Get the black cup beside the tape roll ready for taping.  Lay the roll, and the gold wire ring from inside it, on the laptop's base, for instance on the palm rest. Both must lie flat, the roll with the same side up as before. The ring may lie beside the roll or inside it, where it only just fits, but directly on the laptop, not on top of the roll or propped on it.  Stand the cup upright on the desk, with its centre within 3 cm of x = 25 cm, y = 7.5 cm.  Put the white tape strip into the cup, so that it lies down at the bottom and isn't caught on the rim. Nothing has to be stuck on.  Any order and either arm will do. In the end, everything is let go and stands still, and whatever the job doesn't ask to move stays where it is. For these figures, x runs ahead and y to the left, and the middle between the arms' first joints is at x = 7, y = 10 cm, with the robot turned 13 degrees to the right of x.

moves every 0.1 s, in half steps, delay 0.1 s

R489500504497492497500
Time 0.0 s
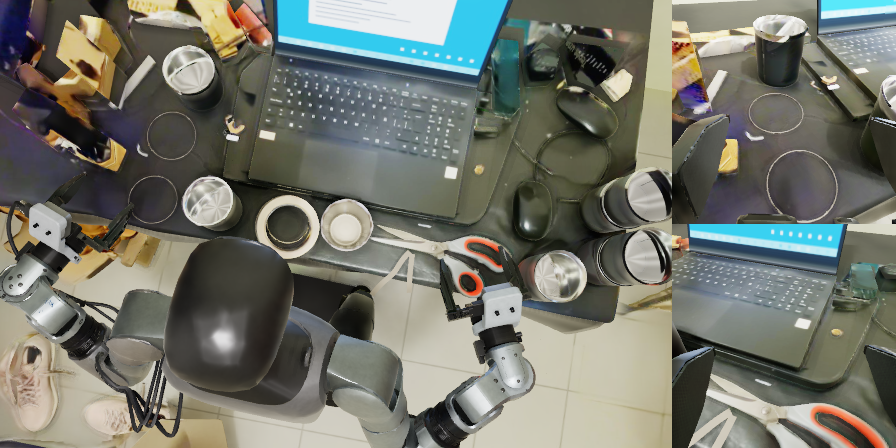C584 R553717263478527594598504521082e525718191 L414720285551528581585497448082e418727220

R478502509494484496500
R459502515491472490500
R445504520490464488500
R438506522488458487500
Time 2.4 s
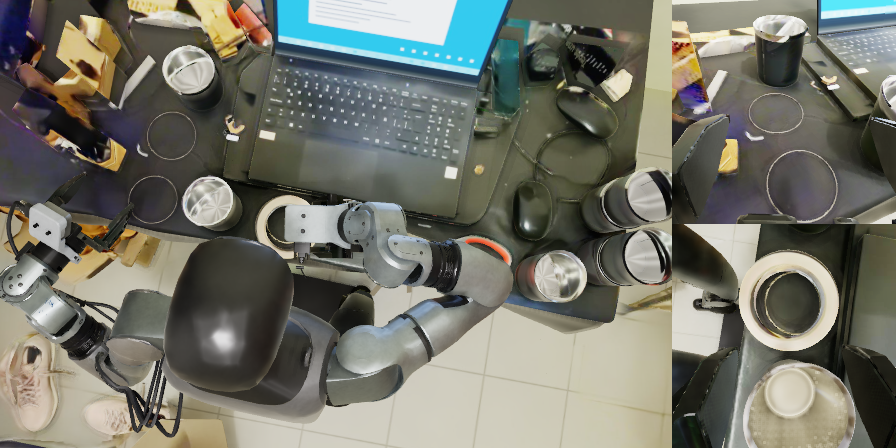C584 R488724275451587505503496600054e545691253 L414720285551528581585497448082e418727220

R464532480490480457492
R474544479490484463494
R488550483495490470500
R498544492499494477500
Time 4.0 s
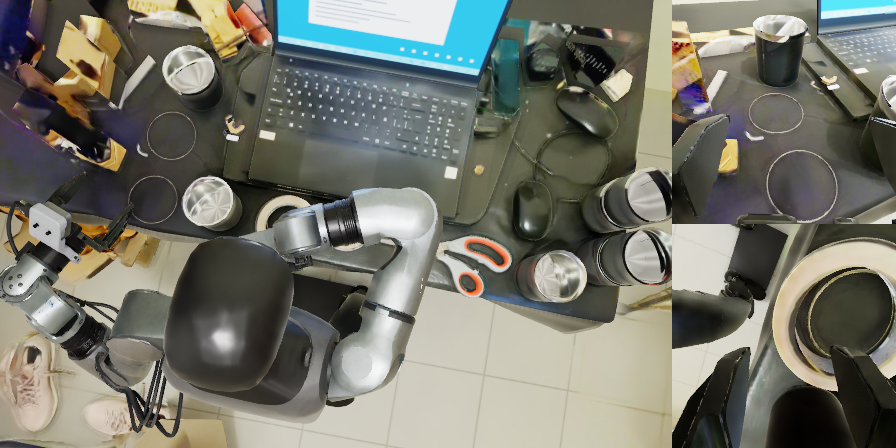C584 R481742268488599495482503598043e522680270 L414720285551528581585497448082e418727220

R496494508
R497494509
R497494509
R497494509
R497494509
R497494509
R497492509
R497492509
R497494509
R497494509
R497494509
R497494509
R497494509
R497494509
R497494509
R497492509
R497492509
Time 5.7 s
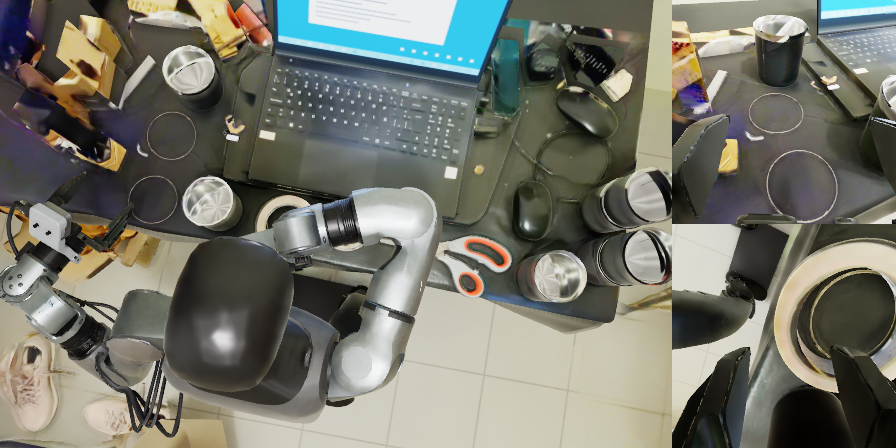C584 R481742268488599494482503598043e522680270 L414720285551528581585497448082e418727220

R496494508
R496496508
R496496506
R496494506
R496494506
R497494505
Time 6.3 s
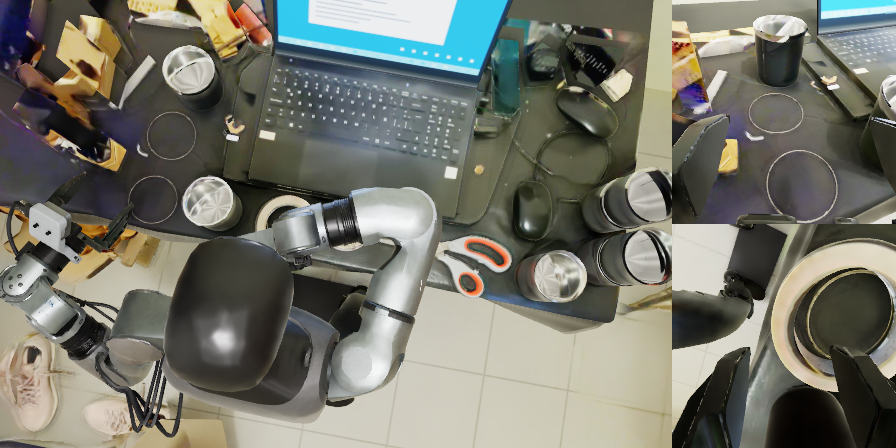C584 R481742268488599495482503598043e521680270 L414720285551528581585497448082e418727220

R498496507
R496496508
R494508502
R492522494
R492532494
R495534497e492504502
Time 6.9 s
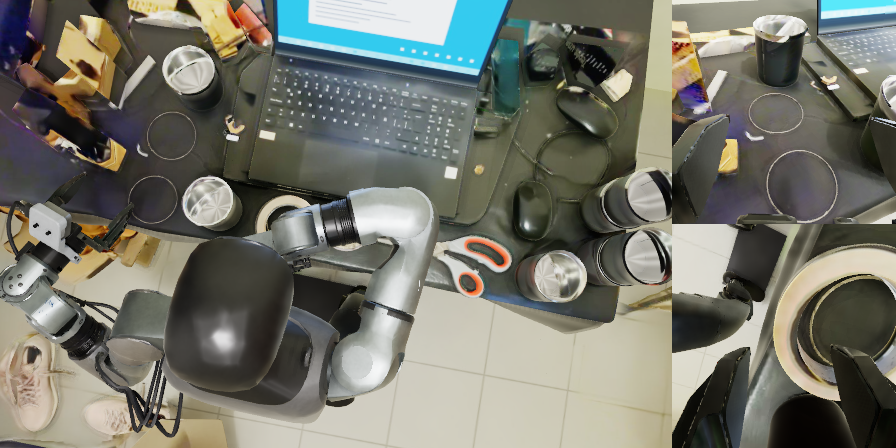C584 R480745267488599495482503598043e521682270 L414720285551528581585497448082e418727220

R497532505e494500502
R498532507
R498520507503500501460
R499508509504500501460
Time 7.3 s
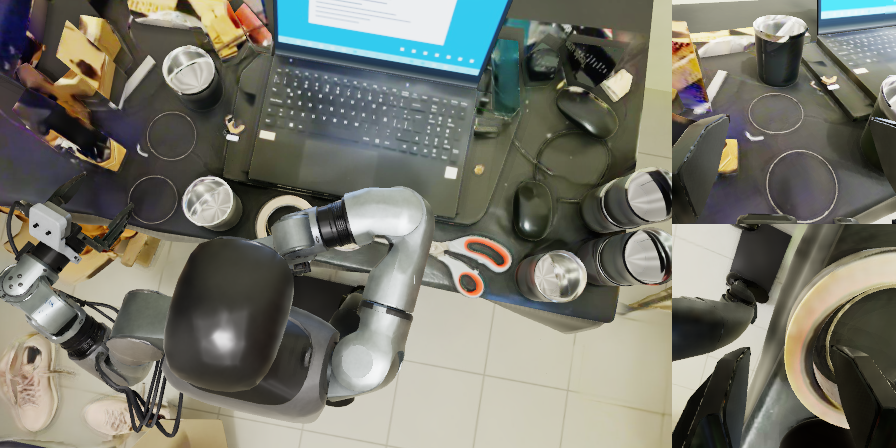C584 R480750266488599494482504598036e520684271 L414720285551528581585497448082e418727220

R497500509504500501471
R498498507503500501486
R499498504502500499486
R499498504503500501486
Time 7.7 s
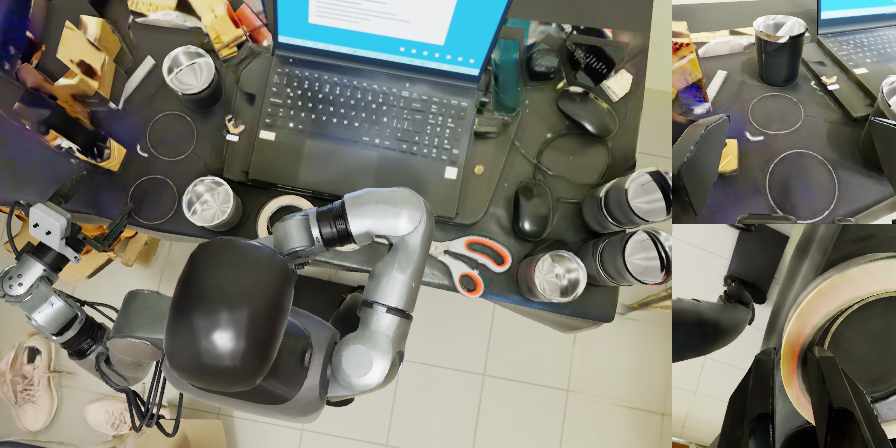C584 R480751266488599495482503598014e520684271 L414720285551528581585497448082e418727220

R497484505
R495468504
R493450504
R490440503
R492444502e492444496
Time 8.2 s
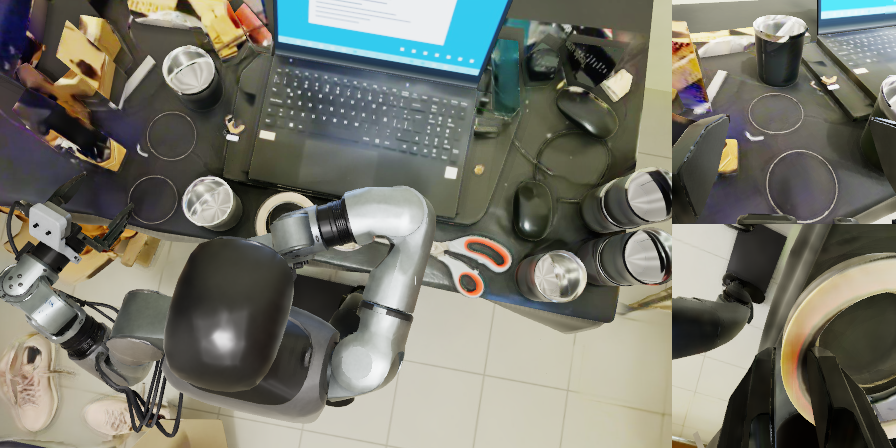C584 R479746267488599496482502598014e520681271 L414720285551528581585497448082e418727220

R492452501e494446494
R494472500
R497488497
R498496501
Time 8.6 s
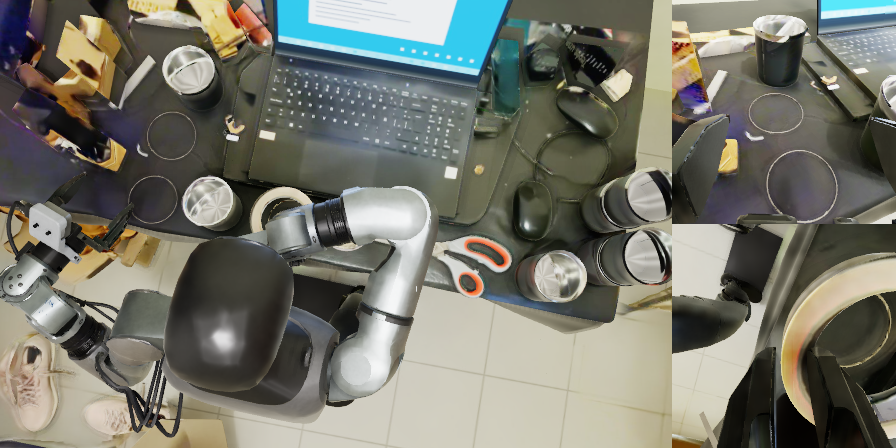C584 R478739267487599497482501598014e519674270 L414720285551528581585497448082e418727220

R497496503
R497496503
R497496503
R497496503
R497496503
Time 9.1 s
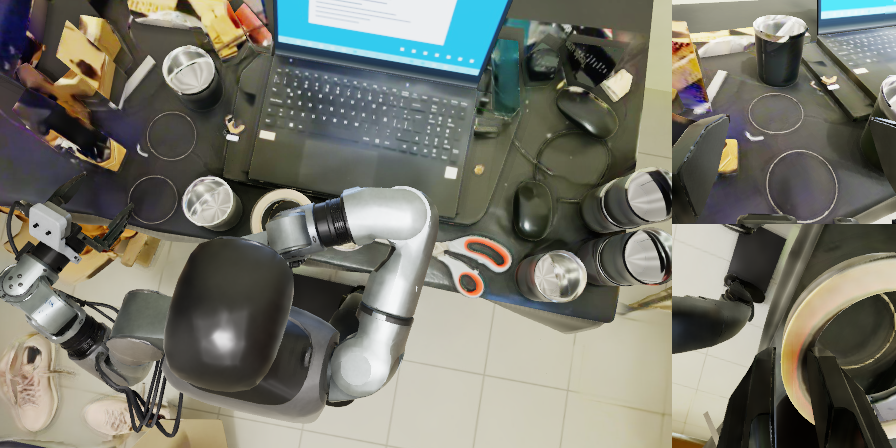C584 R479739267487599496482502598015e519674270 L414720285551528581585497448082e418727220

R497496503
R497496505
R497496503
R497496505
R497496505
R497496505
R497496505
R497496505
R497496505
R497496505
R497496505
R497496505
R499496503
R499496503
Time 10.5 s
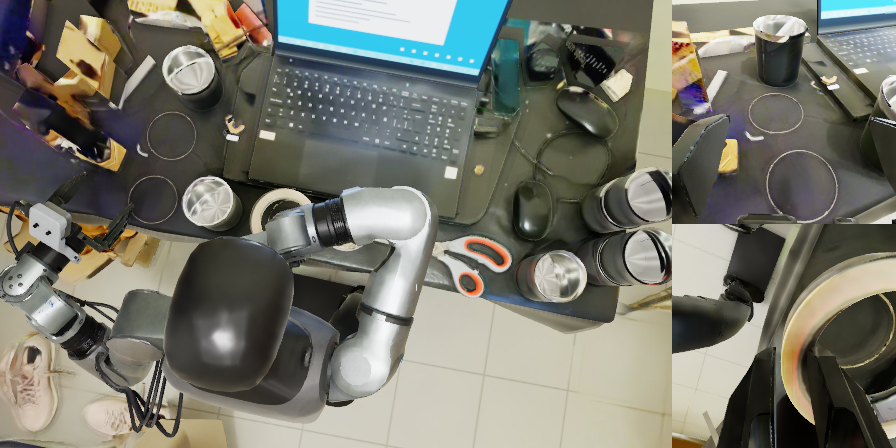C584 R478739267487599496482502598015e519673270 L414720285551528581585497448082e418727220

R499498503
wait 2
R502496525
R505494549
R509494579
R510494591
R514496590
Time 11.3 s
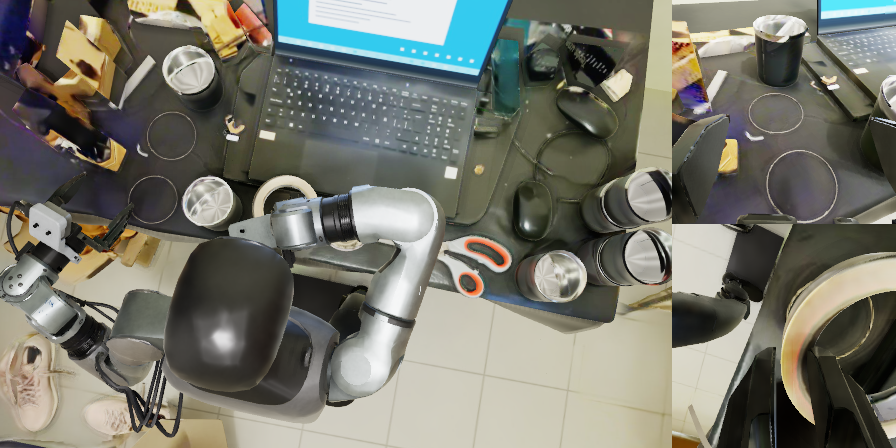C584 R480739274487599494483504598015e521673269 L414720285551528581585497448082e418727220

R515496592
R516496589
R517496585
R514496565
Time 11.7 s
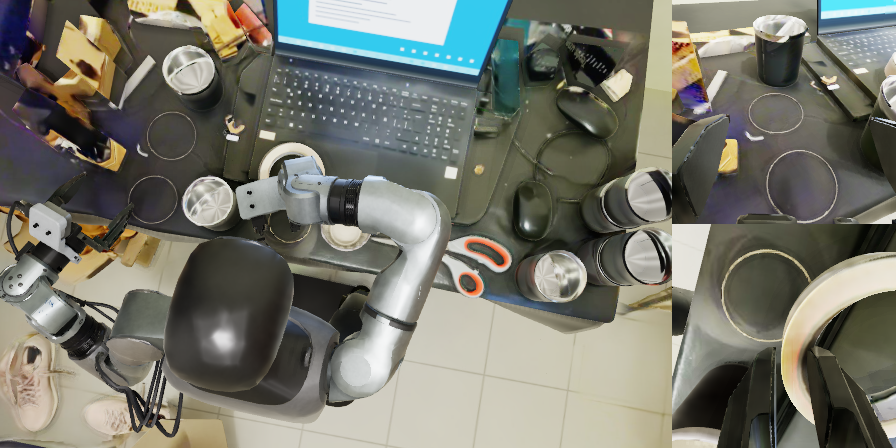C584 R482739286487599494483504598015e523672268 L414720285551528581585497448082e418727220

R515500552
R514502544
R515504541
R513504534
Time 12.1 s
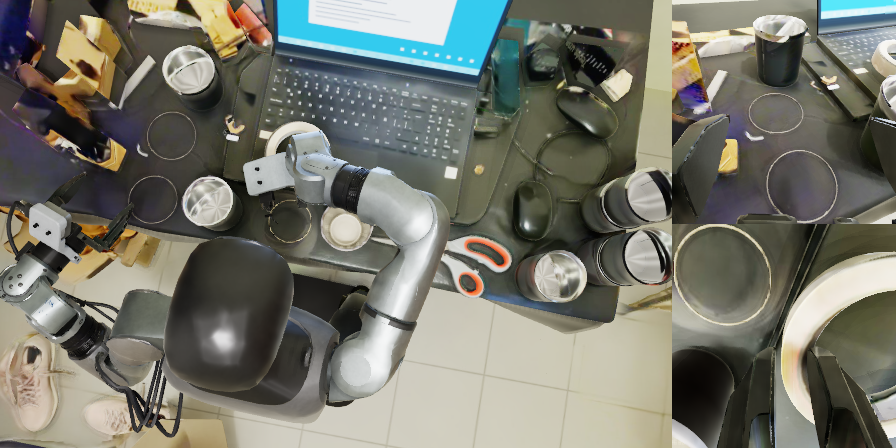C584 R484739295487599495483503598015e522673269 L414720285551528581585497448082e418727220

R510502526
R506504519
R504508513
R504510511
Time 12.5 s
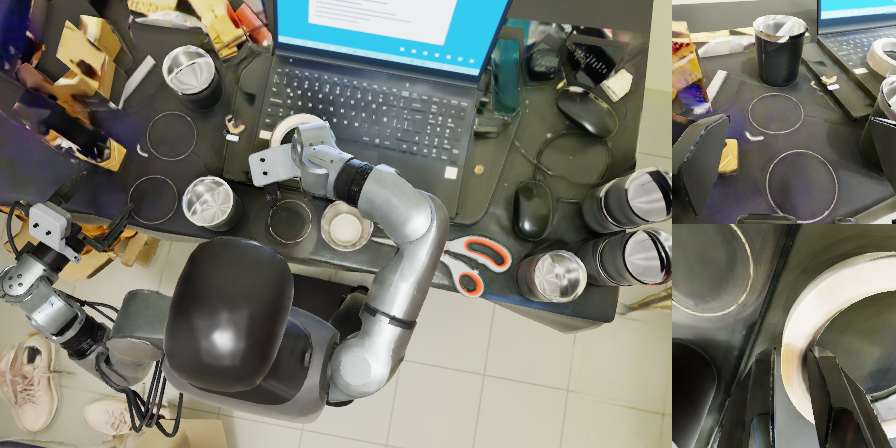C584 R486740298487599495483503598015e522674269 L414720285551528581585497448082e418727220

R504510511
R502506512
R501504510
R501504508
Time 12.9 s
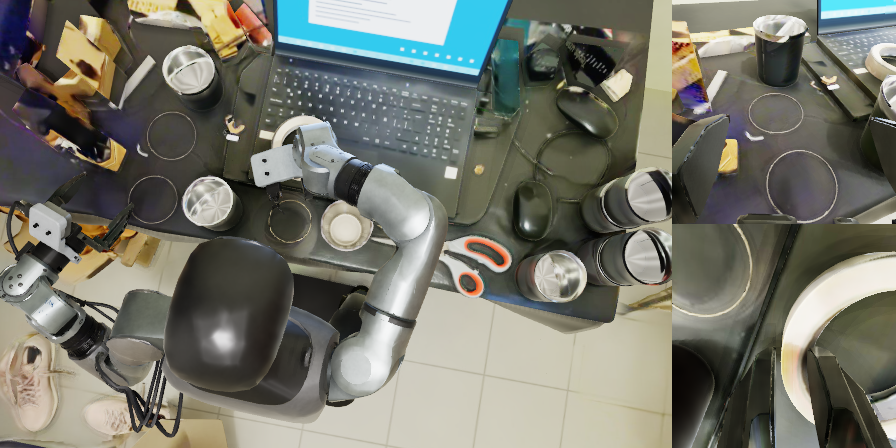C584 R486743298487599494482504598015e522675269 L414720285551528581585497448082e418727220

R501502508504500499520
R501500508504500499520
R501498508504500499517
R501496508
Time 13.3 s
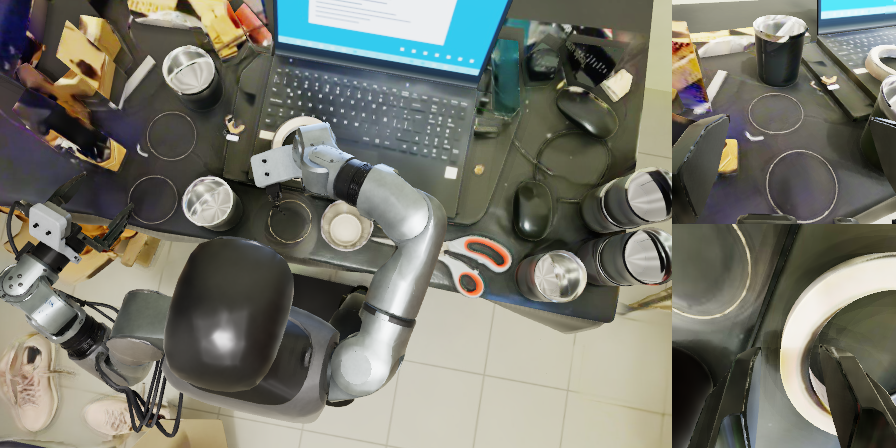C584 R486744298487599494482504598032e522676269 L414720285551528581585497448082e418727220

R501496508
R501496508
R501496508
R501496508
R500496506
R501498504
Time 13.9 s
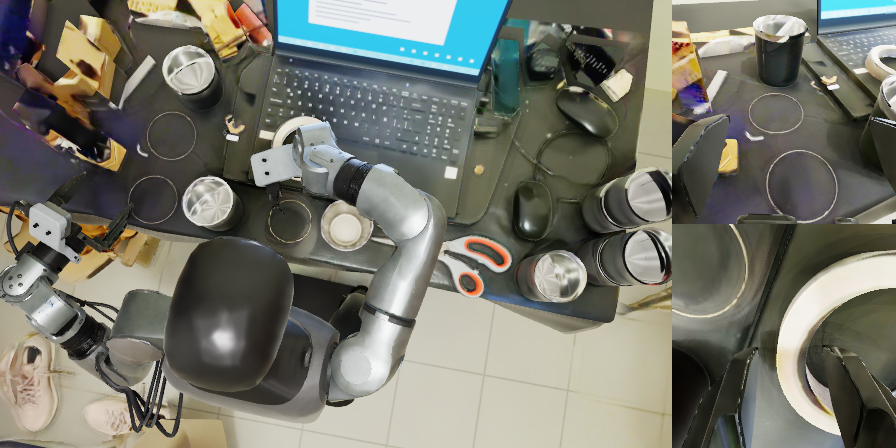C584 R486744299487599495482503598034e522675269 L414720285551528581585497448082e418727220

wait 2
R501476502
R501452502
R493452471
R482468437
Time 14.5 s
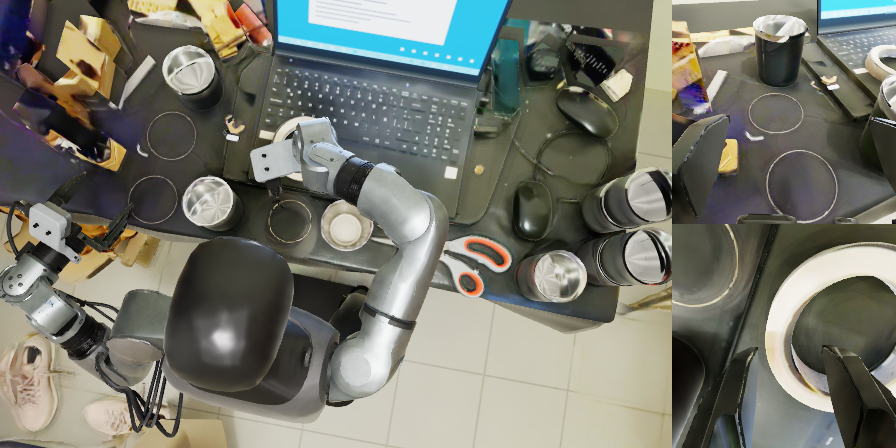C584 R487738300488599498482500598034e522673269 L414720285551528581585497448082e418727220

R480484431
R479496427
R479504423
R479508414
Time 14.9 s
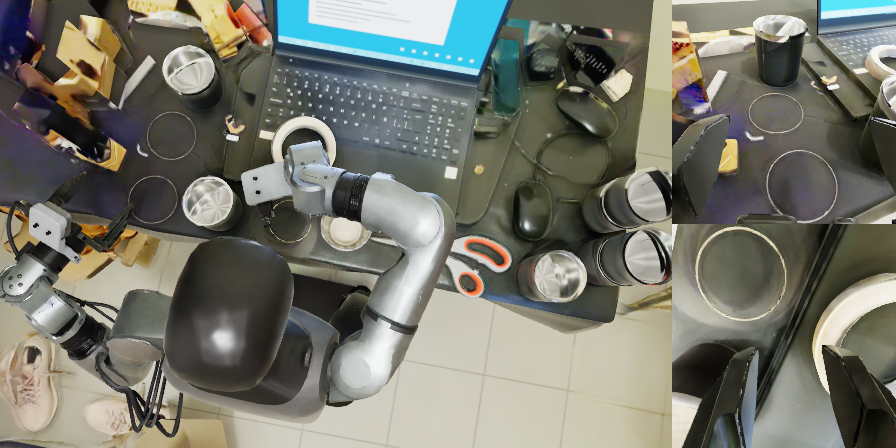C584 R484736290488599497482501598034e523670268 L414720285551528581585497448082e418727220

R487506439e500524506
R490520451497500497500e491536511
R490528463501500496500
R490530463500500494500
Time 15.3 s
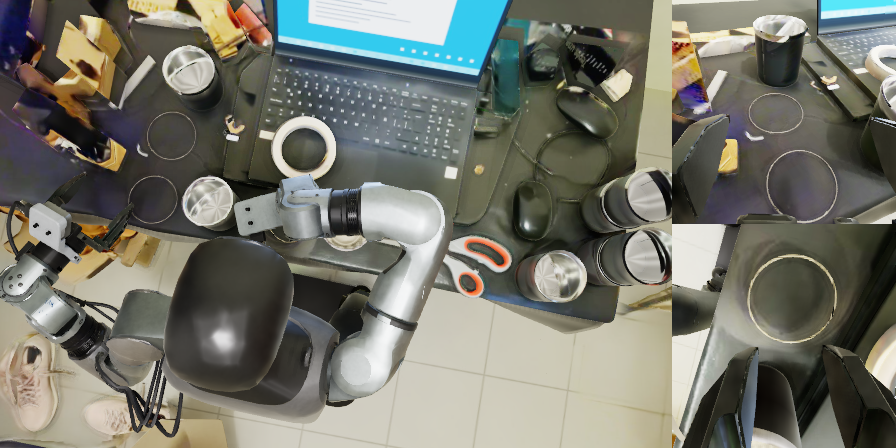C584 R481738280489599497482501598034e523673269 L414720285551528581585497448082e418727220

R495526466
R497520472499500496500
R499518477499500496494
R496518482499500496494e484498503
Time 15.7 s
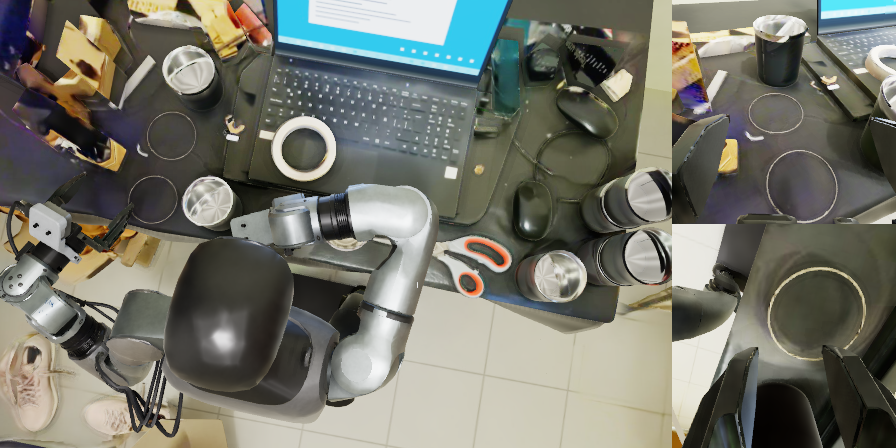C584 R480743275491600497483501598034e520678270 L414720285551528581585497448082e418727220

R500516485499500496495e486492502
R501518485
R501520485
R500518487495500497500
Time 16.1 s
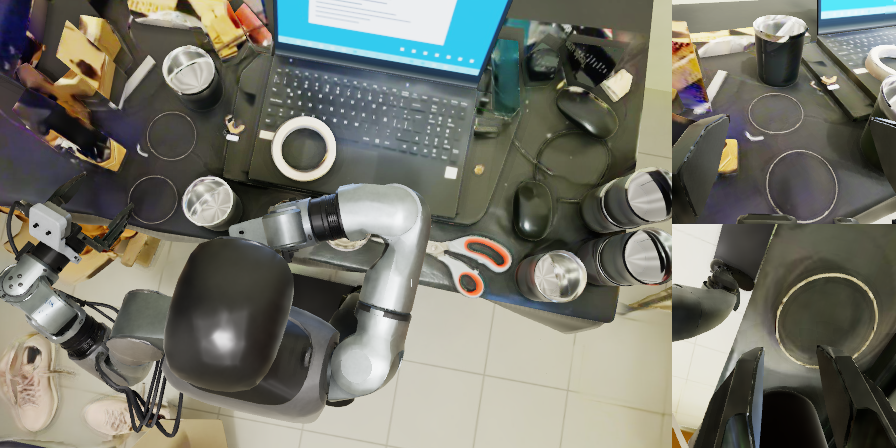C584 R480745274493600499482500598028e517678271 L414720285551528581585497448082e418727220

R500516487
R501510489
R501506491e496494499
R503504491e496492499
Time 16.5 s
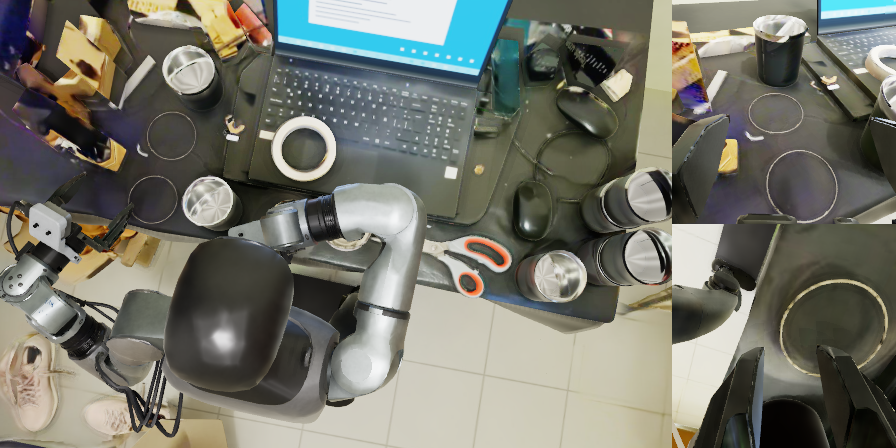C584 R479747273494600498481501598028e516679271 L414720285551528581585497448082e418727220

R501504491
R501504491
R502502493
R502502493
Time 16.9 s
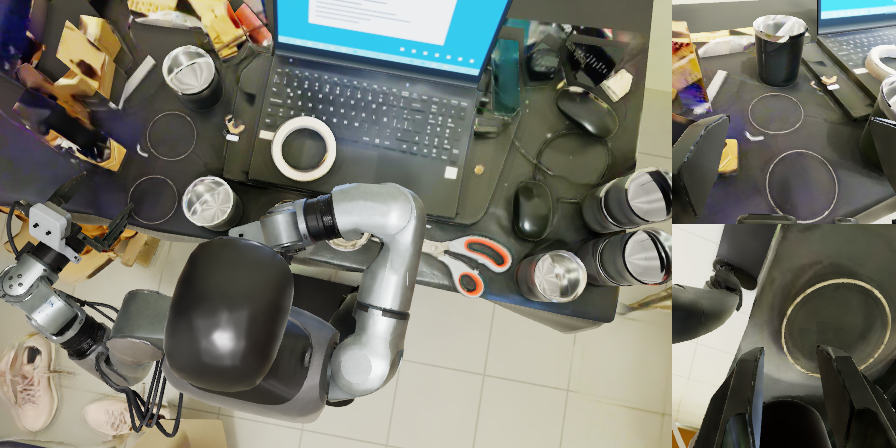C584 R479747273494600498481501598028e516678271 L414720285551528581585497448082e418727220

R502502493
R502502493
R502502493
R501502496
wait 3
R501506497
R501510497
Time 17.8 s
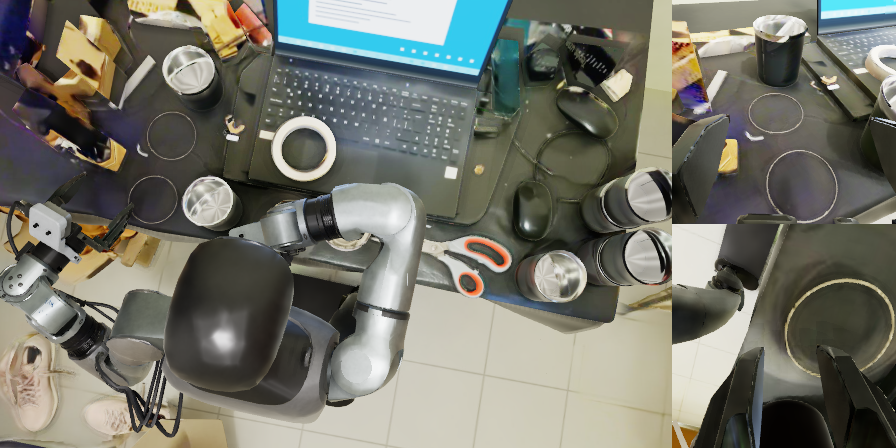C584 R480748272494600497482502598028e516678271 L414720285551528581585497448082e418727220

R501514497
R499514498
R500516500
R500514500
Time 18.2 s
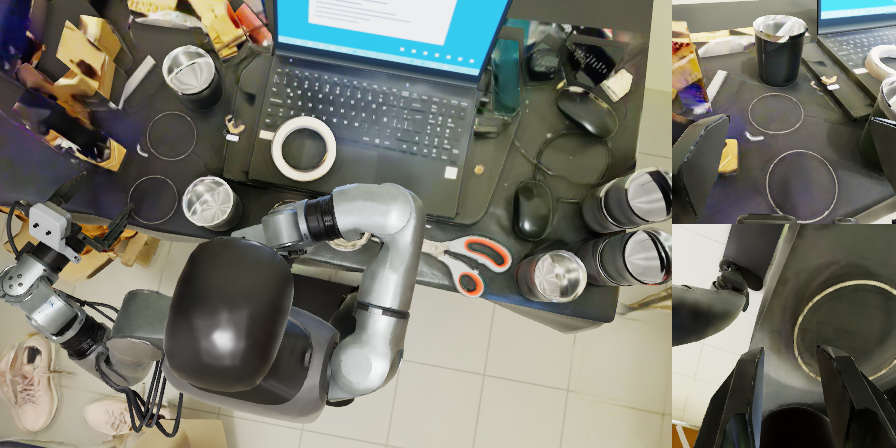C584 R480750271495600495482504598028e516680271 L414720285551528581585497448082e418727220

R501514502
R499514503
R499516503
R499516503
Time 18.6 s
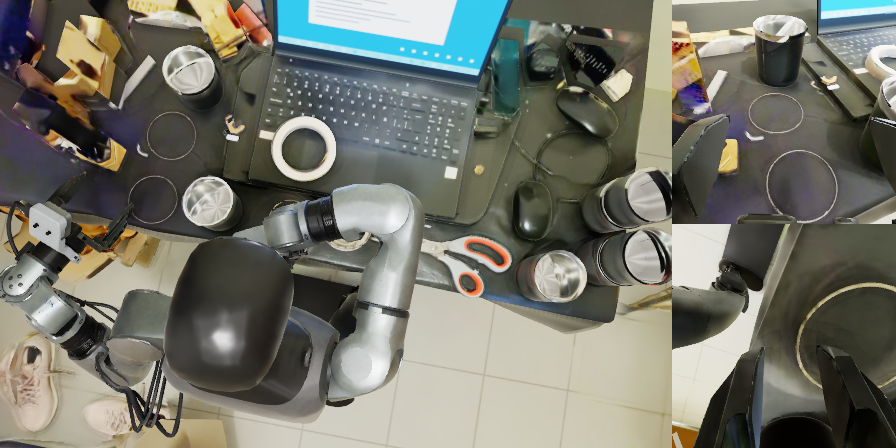C584 R480752271494600495482503598028e516682271 L414720285551528581585497448082e418727220

R499516503
R499516503
R500500500
hold
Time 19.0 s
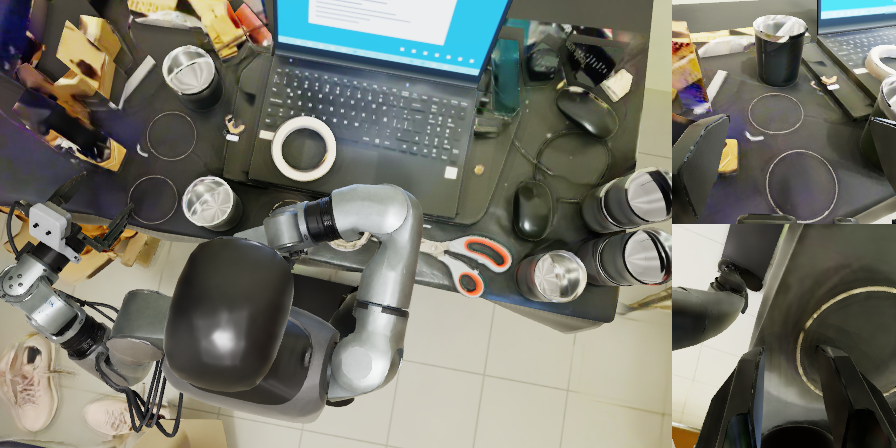C584 R480754271495600496482503598027e516683271 L414720285551528581585497448082e418727220

hold
hold
hold
R501502497
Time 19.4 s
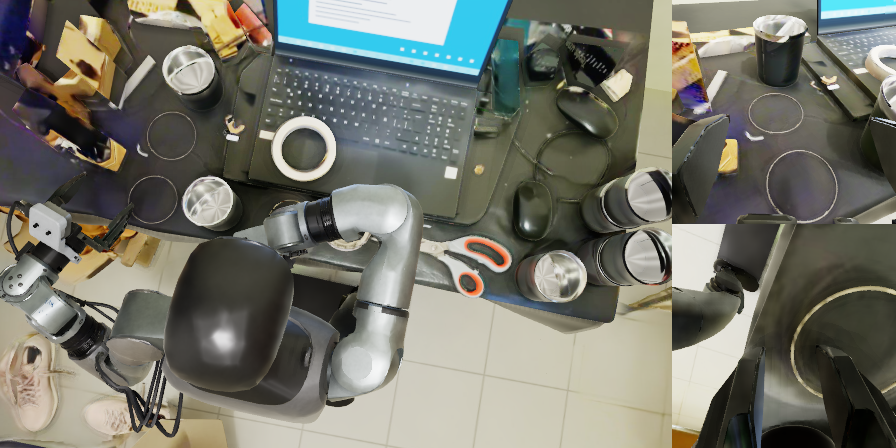C584 R480754272494600497482502598026e516683271 L414720285551528581585497448082e418727220

R501504497
R499504498497500499473
R500504500498500501473
R501504497497500499485
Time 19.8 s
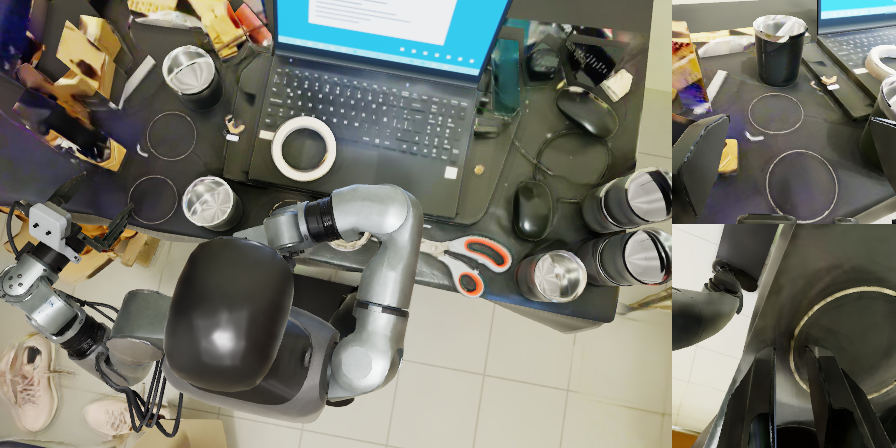C584 R480754272494600498482501598015e516683271 L414720285551528581585497448082e418727220

R503504495
R503504495
R503504495
R501490497
R501474497
R501454497
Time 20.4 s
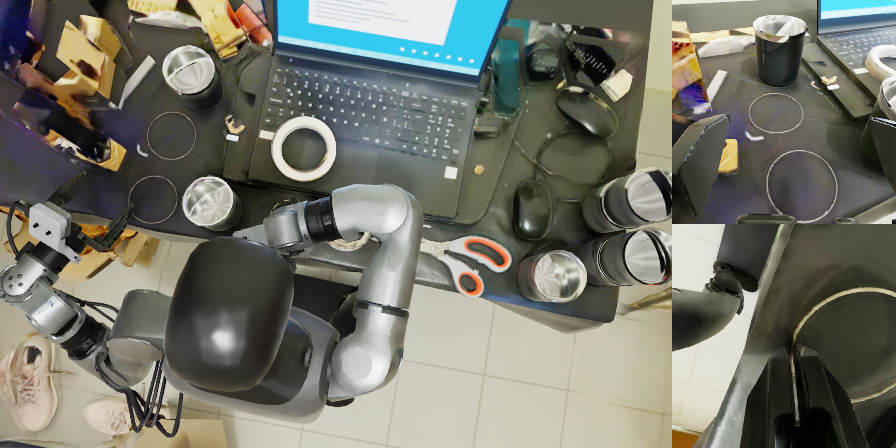C584 R480753272494600497482502598002e516682271 L414720285551528581585497448082e418727220

R497444499
R497448499
R497456497
R497474499
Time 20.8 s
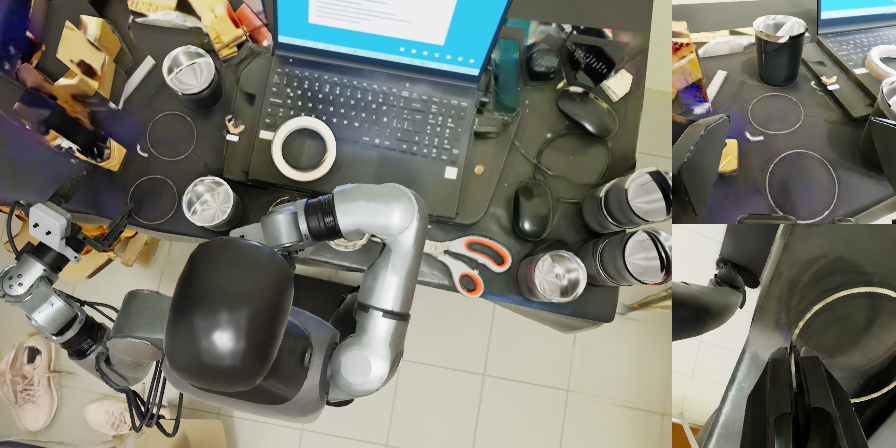C584 R480745272495600497482502598002e516677271 L414720285551528581585497448082e418727220

R497488499
R498496501
hold
R499496503
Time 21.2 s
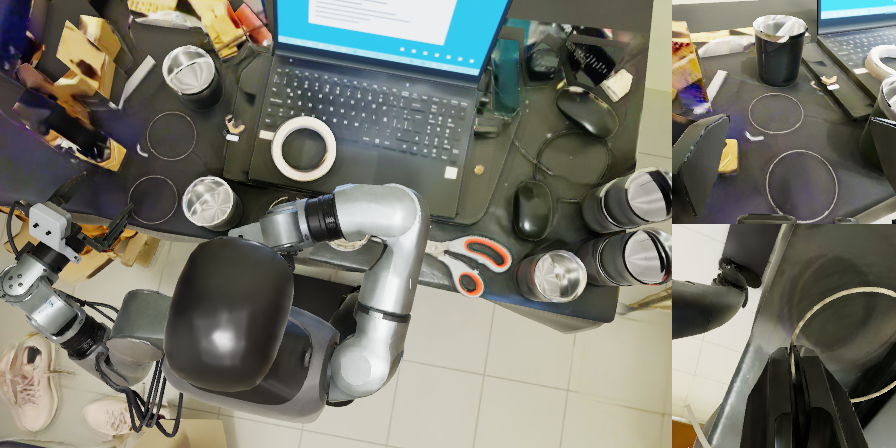C584 R480743271495600496482503598002e517675271 L414720285551528581585497448082e418727220

R499498503
R499498503
R499498503
R499498503
R499498503
R499498503
R497498505
R497496503
R497498505
R499498503
R497498503
R497498503
R499498503
R499498503
R499498503
R497498505
R497498505
R497498505
R499498503
R499498503
R499480523
R499464542
R499464570
R503476583
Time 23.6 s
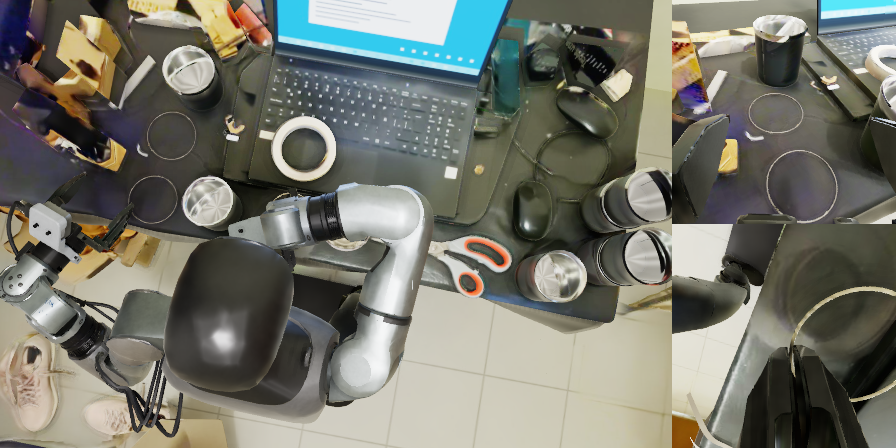C584 R481739274495600495482504598002e518672270 L414720285551528581585497448082e418727220

R512484589
R524490589
R538494586
R548498585
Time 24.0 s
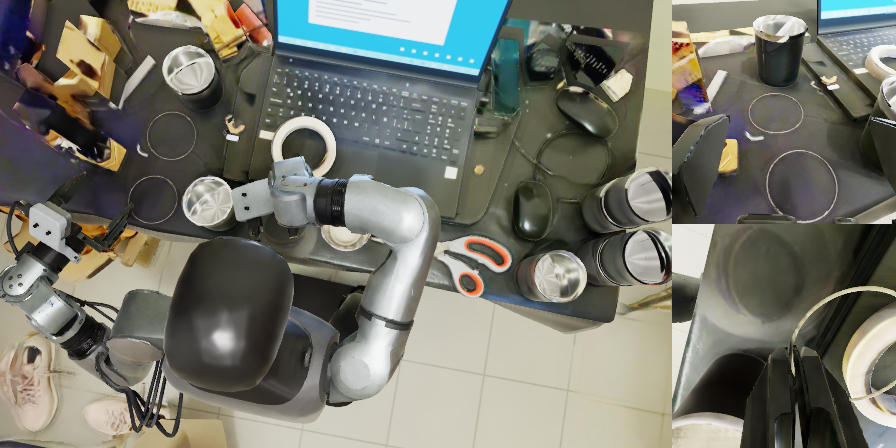C584 R483737287494600494483505598002e519669269 L414720285551528581585497448082e418727220

R534498560
R548500537
R566500521
R586500519
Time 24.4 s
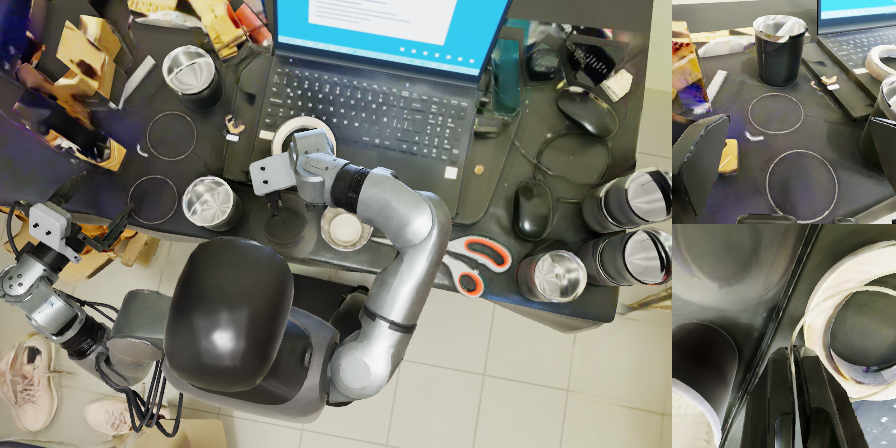C584 R488737295493600495482504598002e522669268 L414720285551528581585497448082e418727220

R558500511
R559500506e541508478
R562502503e545510475
R571498507
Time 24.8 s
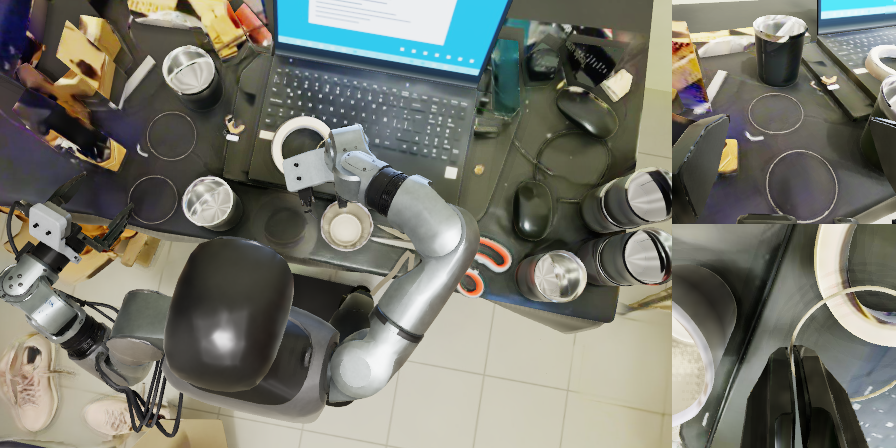C584 R500738296493600494483505598002e530669264 L414720285551528581585497448082e418727220

R549494508506496498499
R537508505
R528520502
R525522505
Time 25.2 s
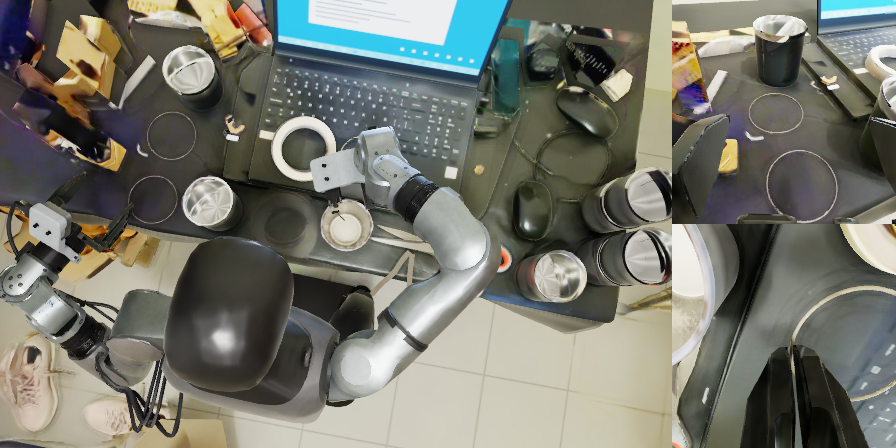C584 R511739295494600494483504599002e537671260 L414720285551528581585497448082e418727220

R522516510
R516514510
R509512510
R507512508
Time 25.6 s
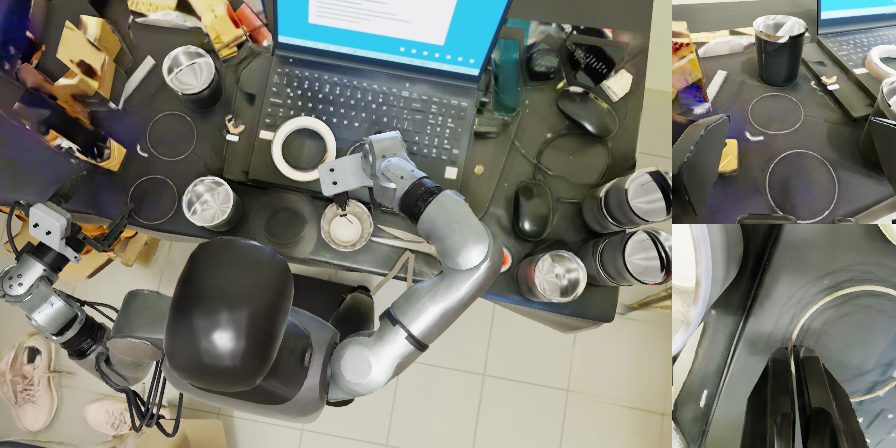C584 R513743295494600494483505598002e538673260 L414720285551528581585497448082e418727220

R505512509
R505508509
R503506510
R503504510
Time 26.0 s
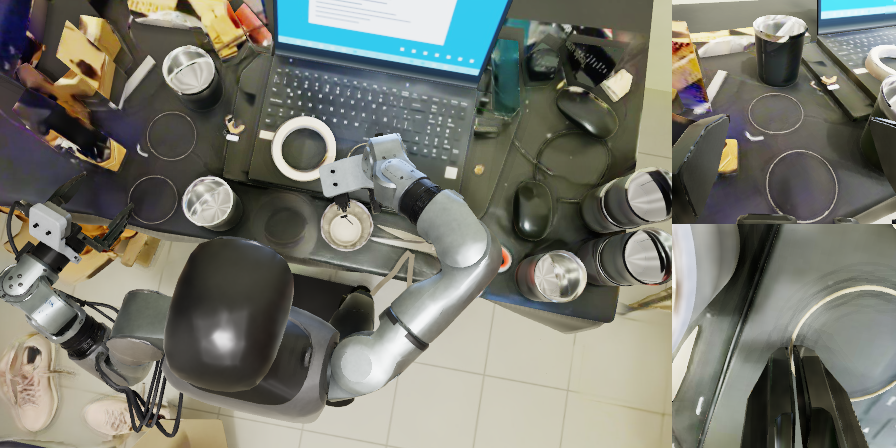C584 R513745295494600494483505598002e538674260 L414720285551528581585497448082e418727220

R504504507502498499517
R504502507502498499517
R504500507502498499512
R504498507
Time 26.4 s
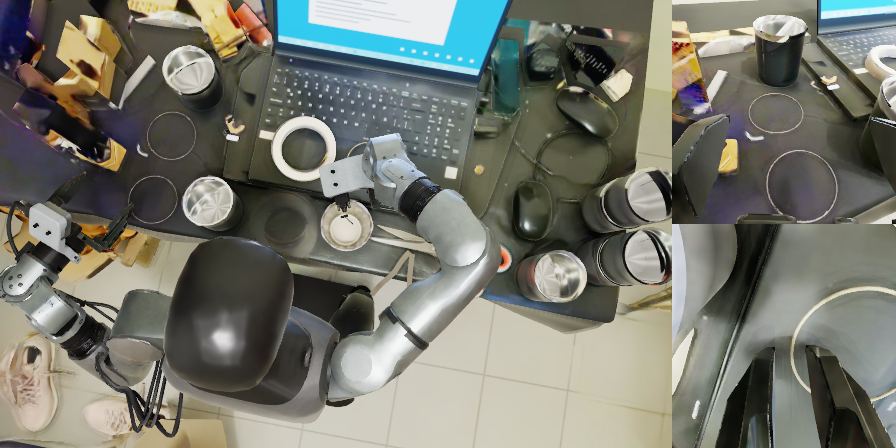C584 R513746295493600494483505598016e538675260 L414720285551528581585497448082e418727220

R504498507
R504496507
R504496507
R504498507
R504496507
R504496507
R504496507
R504496507
R504496507
R504496507
R504496507
R504498507
R502498506
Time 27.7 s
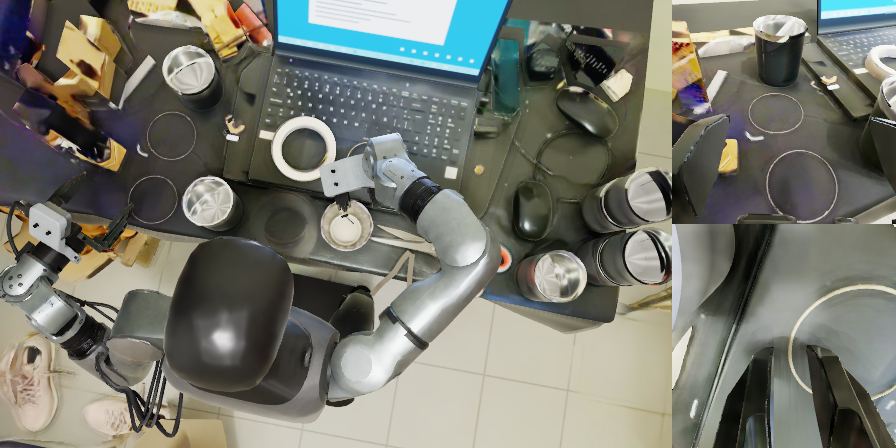C584 R514746296493600495482504598017e538675260 L414720285551528581585497448082e418727220

R501498504
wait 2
R501478502
R501456502
R499426498
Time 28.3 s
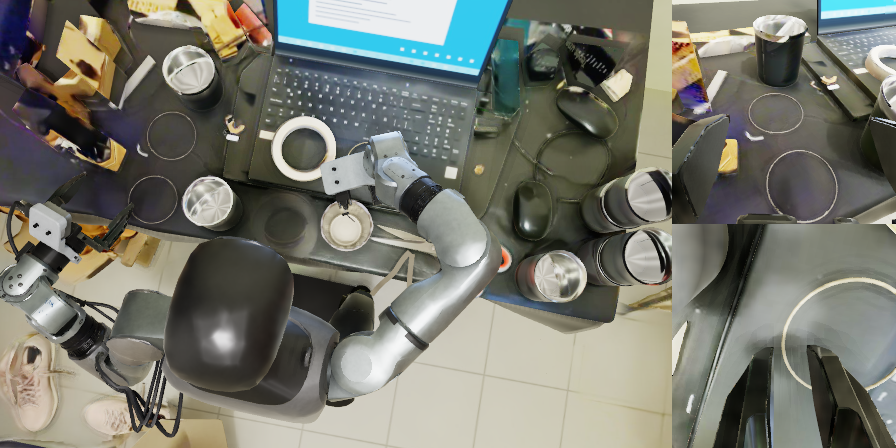C584 R514744297494600496482503598017e538673260 L414720285551528581585497448082e418727220

R494410496
R471412480497498503508
R450426461497494505508
R441460454496492506510
